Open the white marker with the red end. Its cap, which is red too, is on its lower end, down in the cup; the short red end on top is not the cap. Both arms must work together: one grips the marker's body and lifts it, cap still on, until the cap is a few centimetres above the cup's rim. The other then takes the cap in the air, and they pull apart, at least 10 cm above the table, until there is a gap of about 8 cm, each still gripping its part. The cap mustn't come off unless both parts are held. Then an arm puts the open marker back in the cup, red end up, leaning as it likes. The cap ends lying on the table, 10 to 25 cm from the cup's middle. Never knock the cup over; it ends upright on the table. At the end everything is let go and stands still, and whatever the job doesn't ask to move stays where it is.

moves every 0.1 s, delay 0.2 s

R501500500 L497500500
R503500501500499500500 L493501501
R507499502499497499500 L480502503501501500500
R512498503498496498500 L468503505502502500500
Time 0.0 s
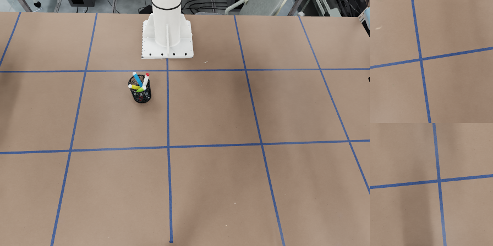C566 R298649332504600491400504503088 L683640357504599489401505512087

R520497504496493497500 L449505508503503499500
R527495506495490496500 L434507510504504499500
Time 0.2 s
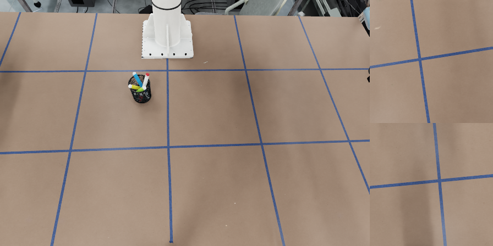C566 R299649333504599491400504502088 L681640357504599489401505513087

R536494508494487494494 L417508512504505499493
R543493510493485493494 L405509514505506499493
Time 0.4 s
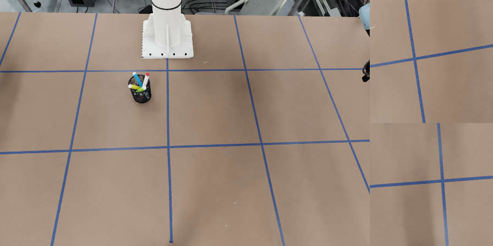C566 R302648333506599489400506497088 L673641358504600491401505514087

R551491512492482492491 L396510515505507499489
R557490513491479491490 L391510516505507499489
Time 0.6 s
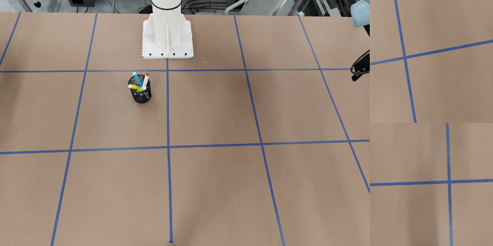C566 R306648334509599487401508493088 L665642359504600493401506516087

R563489515489477490493 L388511517506507499491
R567489516489475489494 L387511517506507499493
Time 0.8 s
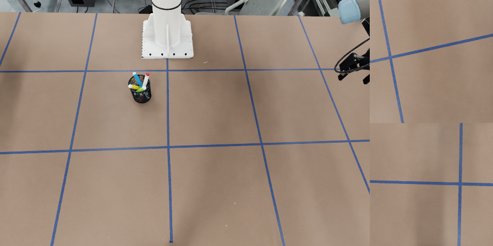C566 R313646336515598484402512483080 L649643361505600495402506520079

R570488517488475489493 L386511518506507499493
R572488518488474489494 L386511518506507499495
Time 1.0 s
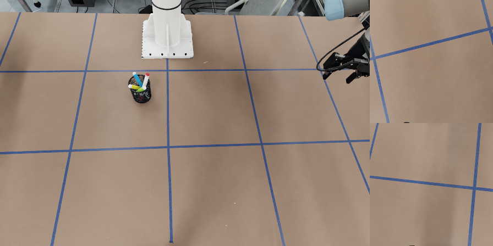C566 R319645337519596482404514475078 L639644363505600497403506522076

R572487518488474489493 L386511518506507498493
R573487519488474489493 L386510518506507498494
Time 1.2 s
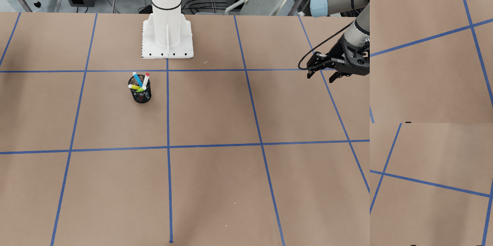C566 R330644339527594479409518462074 L622646365506600500404505526072

R573487519488474488492 L386510518505507498493
R573487519488474488493 L386510518505507499494
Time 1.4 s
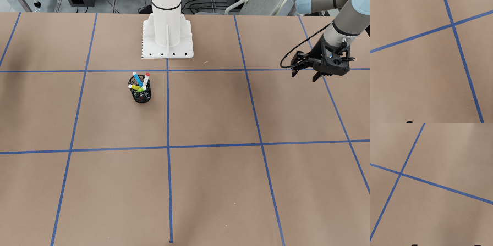C566 R338642341534591477415519451071 L608648367507600503404506529070

R572487519488474488492 L386510518505507499493
R572487519488474488493 L386510518506507499494
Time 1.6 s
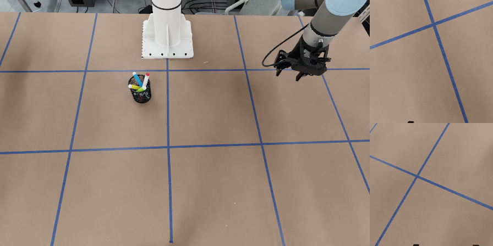C566 R347641343541588477422521441067 L595649369507600504405506532066

R572488519488473489493 L387511518506507499494
R572488519488473489493 L387511518506507499494
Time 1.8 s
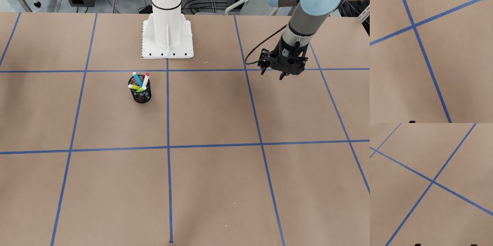C566 R356639345547585477430521432063 L581650371508599506406505535063

R572488519488473489493 L387511518506507499494
R572488519488474488494 L386511518506507499494
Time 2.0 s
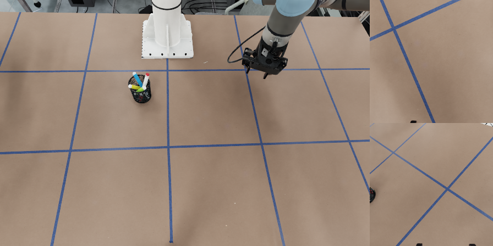C566 R364638348554582479439520424060 L568652372508599509407505537060

R572487519488474488492 L386511518506507498493
R572487519488474488493 L386511518506507498494
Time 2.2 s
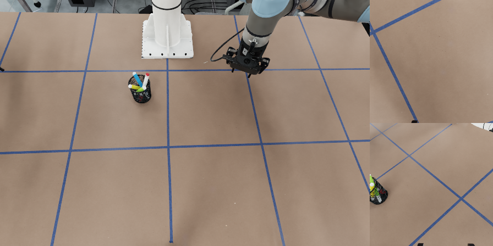C566 R371637349558579480446519418058 L558653374509599510408504540059

R572487519488474488492 L386511518506507498493
R572487519488474489493 L386511518506507498494
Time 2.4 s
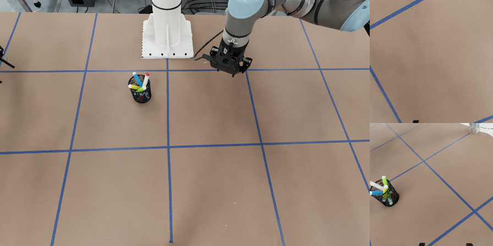C566 R379635351564575483456518412055 L544654376510599513409504542056

R570488519488474489493 L386511518506507499493
R568488518488475489494 L386510518506507499494
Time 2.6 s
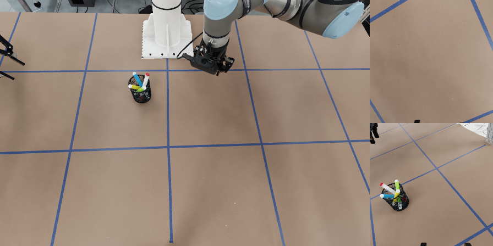C566 R388634354569571487467515407051 L531656378511598515411503545053

R563489517489477490495 L387510518506507499493
R558490516490479490495 L388510518506507499494
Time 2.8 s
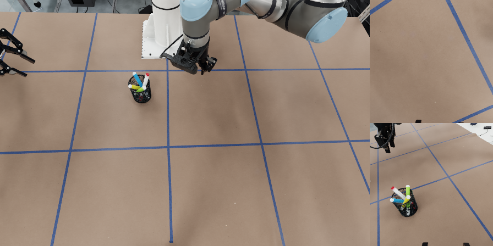C566 R396632356573567491477511403047 L517657380512598517412503548050

R551491514491481492500 L393510517506507499494
R545492512492483493500 L398509516505506499494
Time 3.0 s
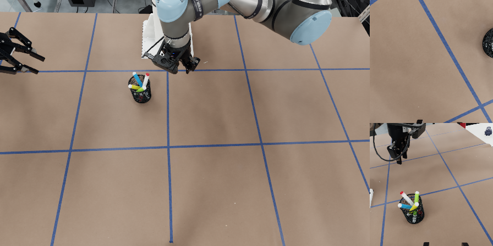C566 R404631358577564495487508401044 L504658381513597519414502550046

R536494510494487494500 L413508514505506499495
R529495508495489495500 L426506512504505499500
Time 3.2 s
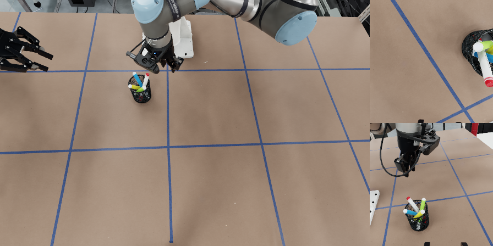C566 R410630359579561499495504400043 L491660383514597521415501553043

R521497506497492496500 L445504509503504499500
R515498504498495498500 L461503507502503500500
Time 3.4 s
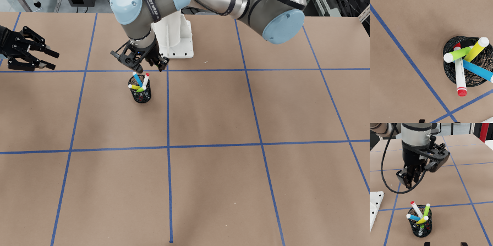C566 R415629361581559502501502400043 L479661385515596523416500555040

R509498503499497499500 L475501504
R506499502 L486501503
